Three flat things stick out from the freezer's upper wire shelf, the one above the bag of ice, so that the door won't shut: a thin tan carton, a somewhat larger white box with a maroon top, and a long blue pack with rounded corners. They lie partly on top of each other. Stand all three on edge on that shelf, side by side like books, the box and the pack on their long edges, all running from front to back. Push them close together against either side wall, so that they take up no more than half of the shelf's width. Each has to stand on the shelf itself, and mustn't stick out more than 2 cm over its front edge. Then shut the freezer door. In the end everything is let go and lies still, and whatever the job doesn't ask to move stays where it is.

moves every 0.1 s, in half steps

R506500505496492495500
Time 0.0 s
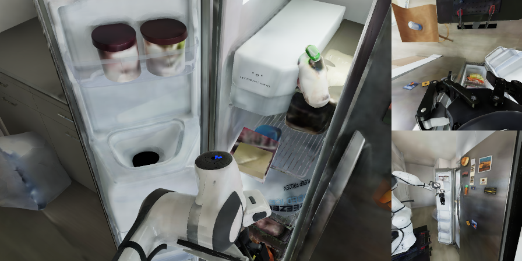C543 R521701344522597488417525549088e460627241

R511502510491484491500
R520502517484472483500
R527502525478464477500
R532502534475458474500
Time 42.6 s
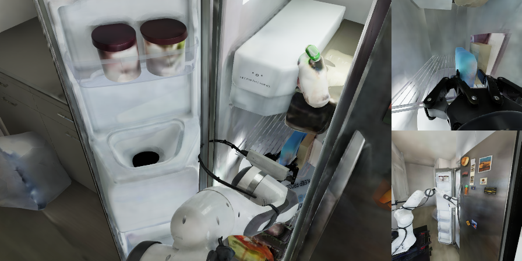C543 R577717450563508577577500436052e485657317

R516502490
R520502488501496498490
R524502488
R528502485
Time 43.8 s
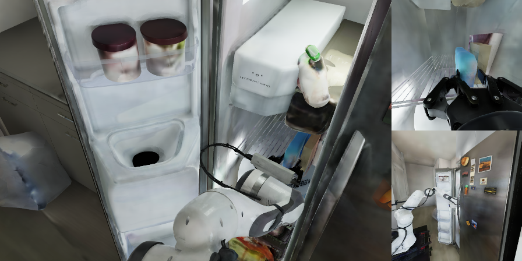C543 R579717447561508579579500438052e486656316

R520502497
R520502497
R517502498
R517502498
R516502499
R515502501
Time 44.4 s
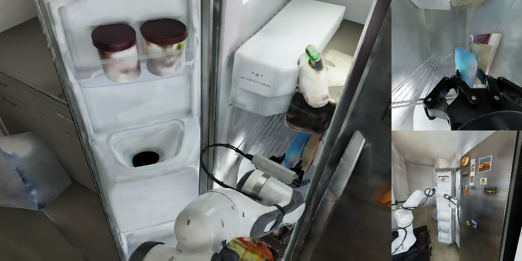C543 R580717446561508579579500438052e487655316

R511504506
R509504509
R505504512
R503506515
R503506515501500498518
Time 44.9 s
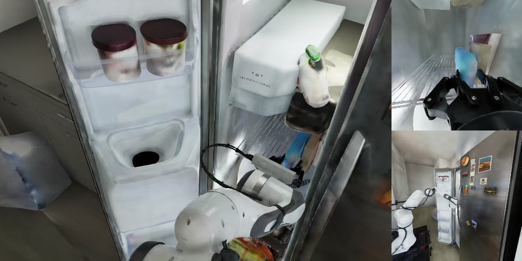C543 R580717446561508579579500438052e487655316

R503504515501500498518
R503506515501500498518
R500504518501500498512
R493504523
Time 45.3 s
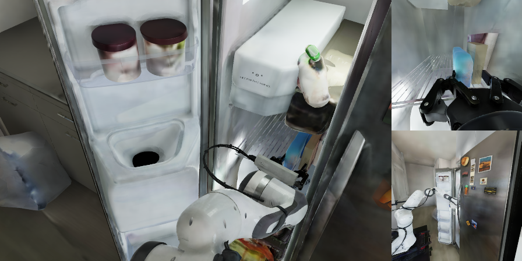C543 R582717445562508578578500438070e487656316

R487502525
R490502524
R496498521
R502496514
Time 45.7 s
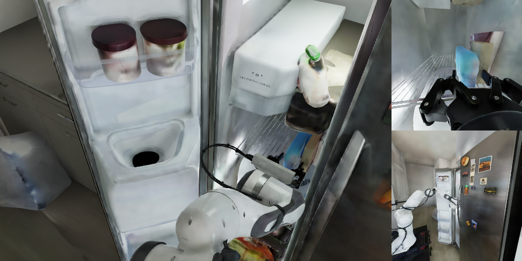C543 R580718447561508579579500439070e487656317

R504496509
R504498502
hold
hold
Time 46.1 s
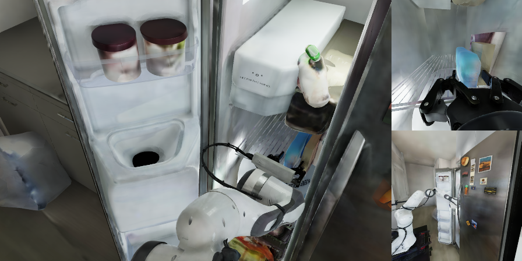C543 R580718449562507578579499438070e487657317

hold
R492498489
R483498480
R469496464
R455494447
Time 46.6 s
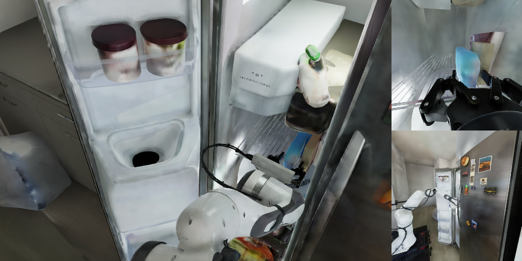C543 R580718448562506578579499438070e487656317

R438484429498500504500
R425476414
R418466406497502505500
R416462398495504506500
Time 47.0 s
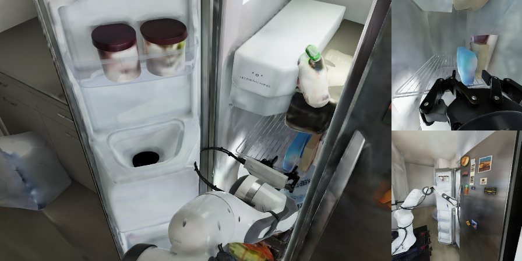C543 R572716441562508578578499438070e483649311

R424466407495504504500
R423466406495502506487
R427468406495502506487
R432470410496502507489
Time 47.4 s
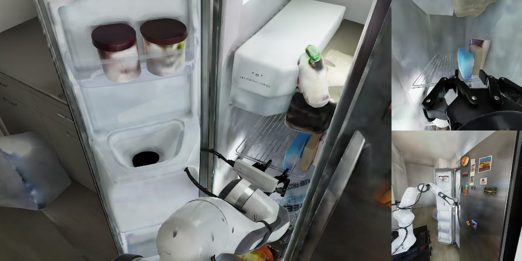C543 R563711432563511577578499437057e480640301

R447478425
R452482432497500505483
R459486440498500504484
R461486446498500504486
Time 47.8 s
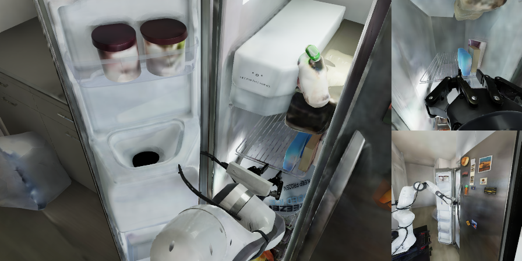C543 R557708426562513577578499437042e478635293

R463488449
R468488454498502504500
R470490458
R474492459
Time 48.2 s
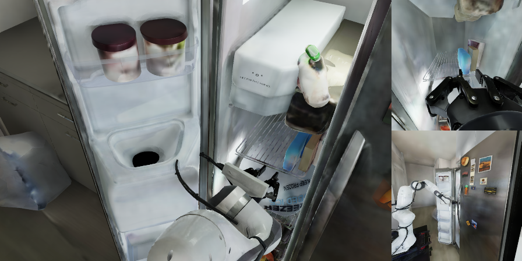C543 R554706423563514577577499437040e478633289

R475494462
R475494462498500504500
R477494466
R483496468
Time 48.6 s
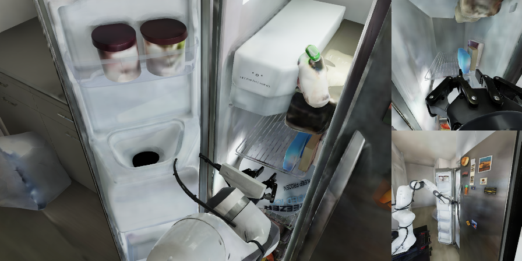C543 R552705421563515576577499437040e478631286

R485500472
R488502476
R487504477
R489504478
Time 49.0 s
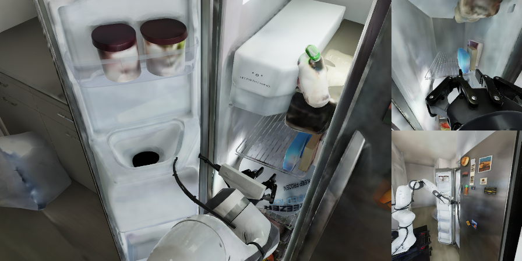C543 R552705420563515576577499437040e478631284

R490502481
R494500486
R496498491
hold
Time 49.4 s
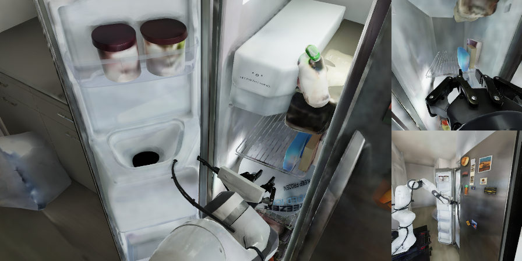C543 R550705418563516576577500437040e477630282

hold
R503500504
R503500504
R503500504
R482490486503498499494
R465480468507498499494
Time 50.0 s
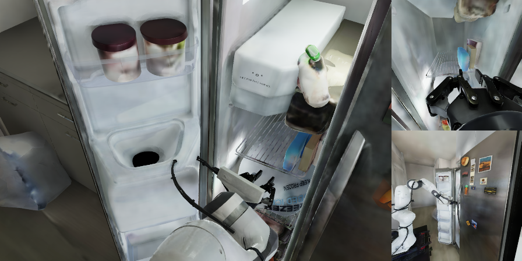C543 R549705417562516576577500437036e478629280

R446470447509496500485
R434462432511496501490
R430456423511496501492
R444460435509498500500
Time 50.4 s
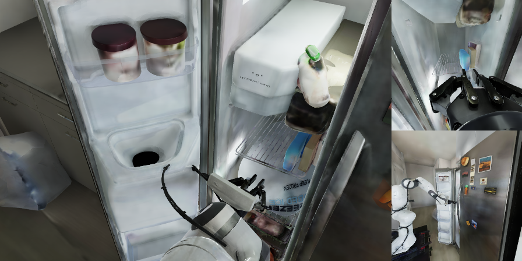C543 R541701410561513578579503438023e478627270

R442460434509498500489
R440460433512498499489
R433458429512496499491
R445466440509496500500
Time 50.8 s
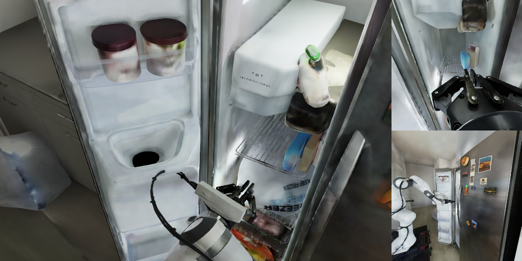C543 R534697403560510579579505439012e479626258

R444460439511496501492
R442454438512498502492
R434450436515496501494
R447458450511498501500
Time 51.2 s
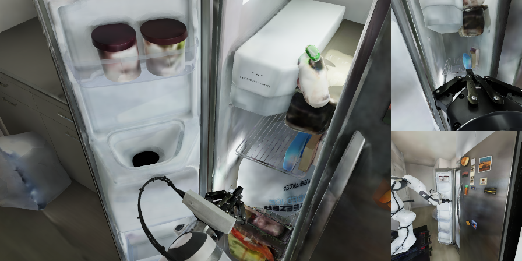C543 R526692395558507581581509441004e481626245

R445454454512496502500
R439450457514496503500
R429442459516494504490
R444454469512496504496
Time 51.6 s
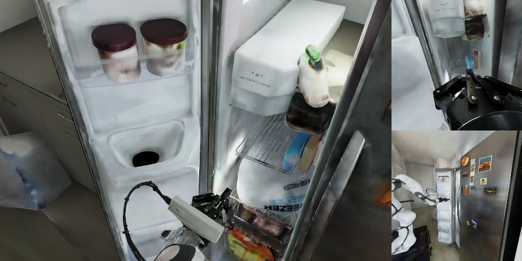C543 R515686389555504583582514445002e482629234

R428440469517494507496
R412426470521492511500
R387410471525488513500
R374402469527486516500e501532424
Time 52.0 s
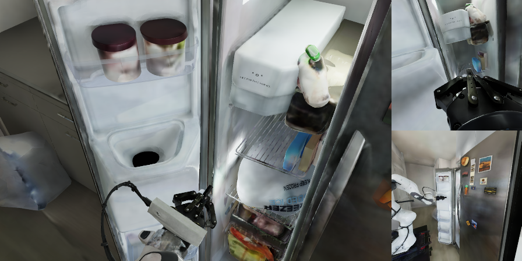C543 R501677386551499586584524451000e483632224

R373400466527484516500e501534428
R376400465528486519500
R376402465527484521500
R375404467529484522500
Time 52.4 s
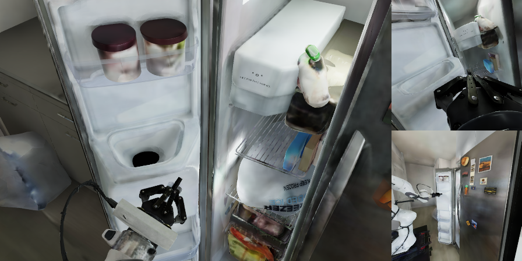C543 R482663382544493590585536461000e484636216

R374406473528484524500
R374408478527484525500
R372408490526484527500
R369406504526484532500
